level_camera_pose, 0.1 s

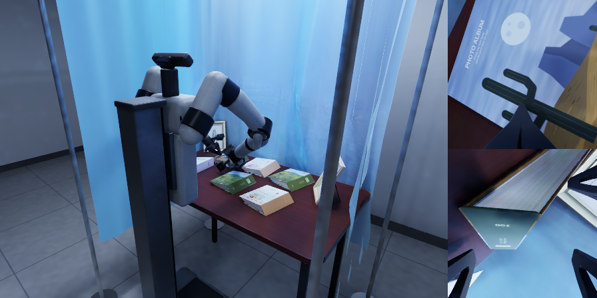R 58 574 1426, 3 44 90, -61 -70 36, 89. L -23 595 1539, 66 75 2, -29 27 -92, 0. Camera 626, 0 34 94, 100 0 0
R514643606503544590439430536089 L494649635566575502471527408000

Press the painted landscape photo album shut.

R514643606501544590439429535090
